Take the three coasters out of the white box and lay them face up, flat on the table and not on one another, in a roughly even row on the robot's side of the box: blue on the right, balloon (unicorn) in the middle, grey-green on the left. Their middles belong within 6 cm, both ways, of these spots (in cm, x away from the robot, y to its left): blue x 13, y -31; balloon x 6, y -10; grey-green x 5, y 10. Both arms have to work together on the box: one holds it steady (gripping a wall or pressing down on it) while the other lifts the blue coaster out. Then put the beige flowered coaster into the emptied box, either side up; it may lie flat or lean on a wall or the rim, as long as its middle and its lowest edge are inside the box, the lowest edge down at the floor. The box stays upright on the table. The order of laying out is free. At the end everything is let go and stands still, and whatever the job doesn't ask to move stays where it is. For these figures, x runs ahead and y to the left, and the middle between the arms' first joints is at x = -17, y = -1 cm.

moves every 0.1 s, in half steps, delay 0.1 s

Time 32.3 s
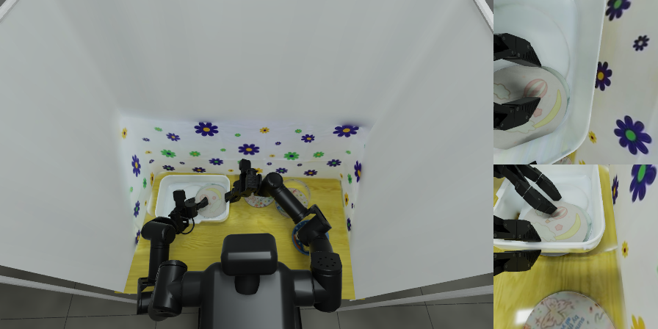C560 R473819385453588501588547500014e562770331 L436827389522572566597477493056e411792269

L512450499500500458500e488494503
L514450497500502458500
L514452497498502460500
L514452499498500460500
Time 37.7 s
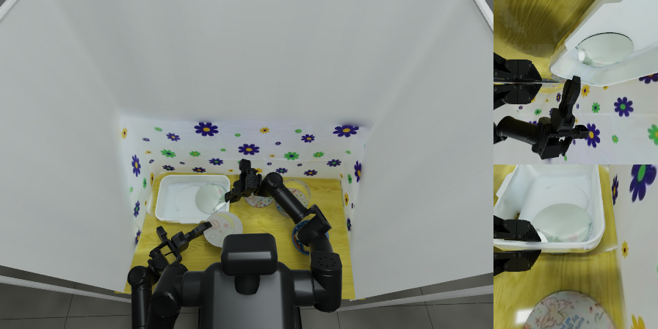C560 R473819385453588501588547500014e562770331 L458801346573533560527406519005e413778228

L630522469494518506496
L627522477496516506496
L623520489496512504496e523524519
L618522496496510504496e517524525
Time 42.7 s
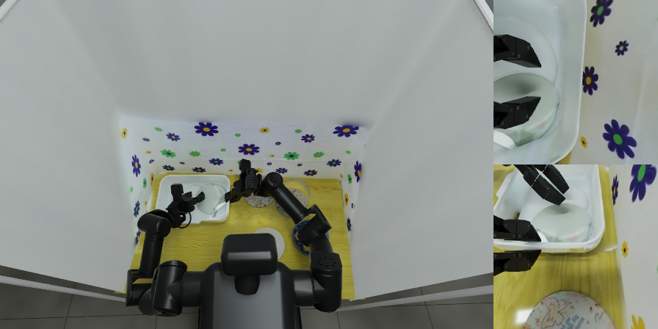C560 R473819385453588501588547500014e562770331 L432824395517572567598484492054e401787274

L502534496
L502536494
L500524496
L500514498
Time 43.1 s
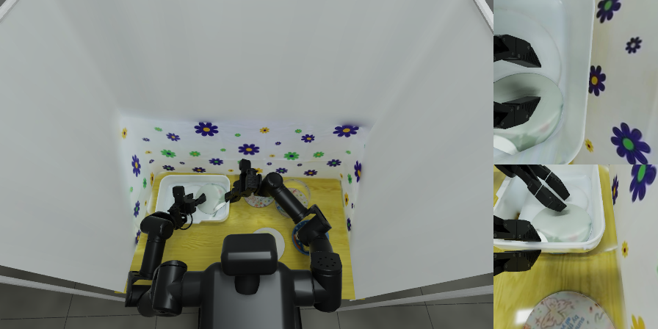C560 R473819385453588501588547500014e562770331 L432829395517572567598484492054e402787273

L518508499
L536506498
L546506494
L542506494
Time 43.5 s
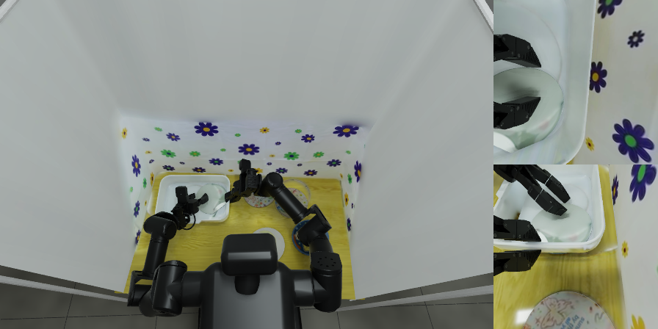C560 R473819385453588501588547500014e562770331 L436830395516572568599485493055e403788273

L524506495
L512506495
L508506494
L508506494
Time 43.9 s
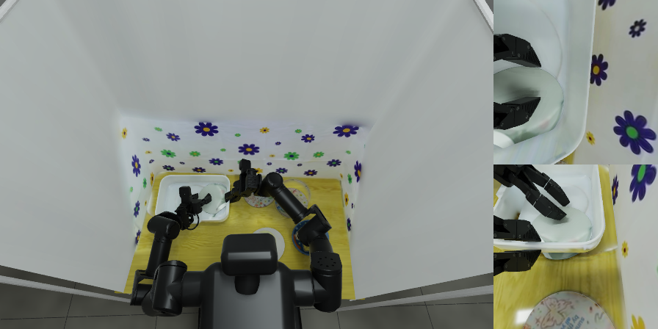C560 R473819385453588501588547500014e562770331 L439830395516572567599485492056e406789274

L508506494
L508506494
L508506494
L508506496
L508506496
L506506494
L506506494
L506506496
L506506496
L508498494498500496500
L508492494
L508478496499502480500
L508462500500502464500
L508450502500500458500
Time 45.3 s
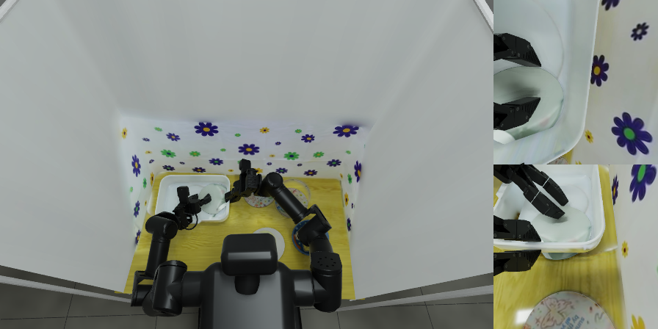C560 R473819385453588501588547500014e562770331 L439827394524571566596473493057e406789273

L510446501500500458500
L514444501502500458500
L514444503502500458500
L516446501500500458500
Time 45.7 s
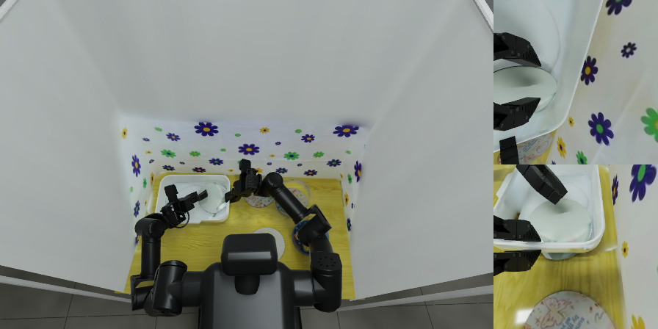C560 R473819385453588501588547500014e562770331 L439818395540563567587451494057e406790273

L518448499500502456500
L520452497500502456500
L520458495498500458500
L520462495498500458500
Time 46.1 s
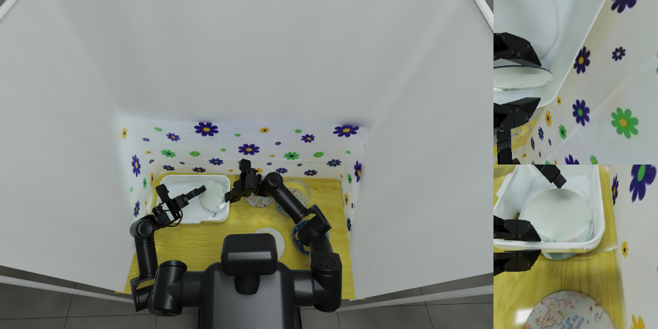C560 R474819385453588501588547500014e562770331 L440808395556548568569427495057e407790274

L520468495496502460500e498500498
L518474495496502460500e496498496
L514482497496498462500
L514486499494498462500
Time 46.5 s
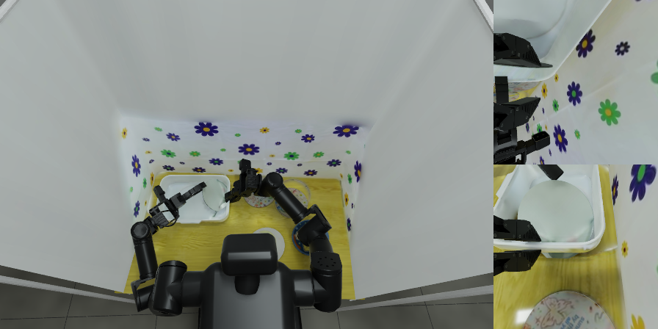C560 R474819385453588501588547500014e562770331 L444799395568529567543410495057e409791275

L512488499494498462500
L512492499496498462500
L512494499496498462500e511504491
L510502501494498464500e505502490
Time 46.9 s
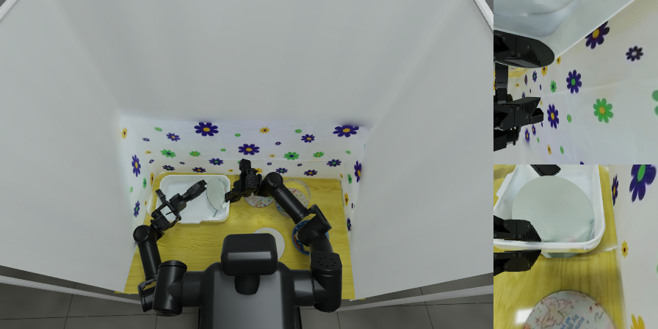C560 R474819385453588501588547500014e562770331 L448794395573506568511401497056e413793274

L506508500494496466500
L504512502497496484500
L504520502498498504500
L500526504501498524489
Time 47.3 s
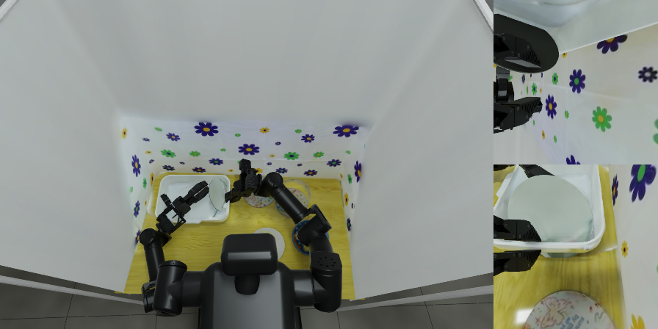C560 R474819385453588501588547500014e562770331 L450796394573498568497400499056e415793273

L498534500502498536489e475490485
L492534500504498538476e467488482
L490538497504500538481
L486538497504500540469
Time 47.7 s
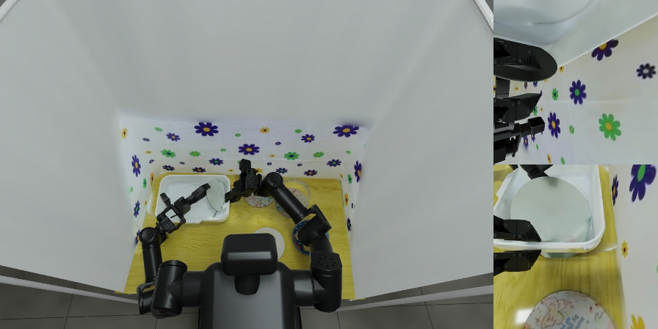C560 R474819385453588501588547500014e562770331 L450803394571514569521402498038e411792270

L482536501504498540477
L482528501504498540473
L484522501504500540482
L494510500504502532487
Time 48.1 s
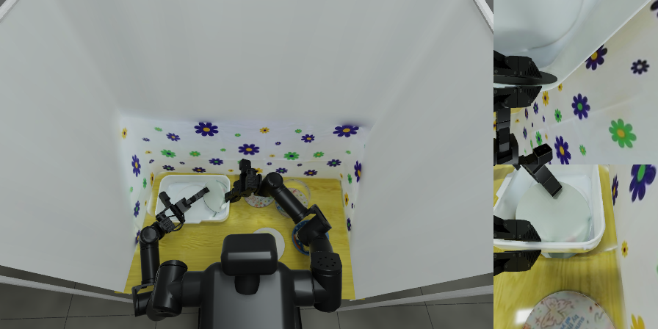C560 R474819385453588501588547500014e562770331 L446811394564533570549413497011e408790268

L502500498503502522492
L490478495501500510494
L476460495502500502495
L461452486502496496500
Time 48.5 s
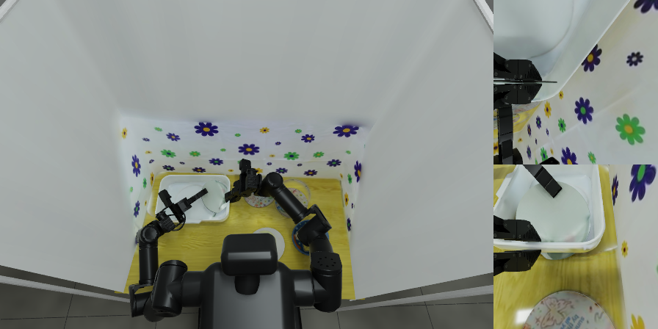C560 R474819385453588501588547500014e562770331 L445810393559541569560420496004e406789267

L449456479500488494500
L446464461497476488496
L447468447497468482496
L445472439497466480496
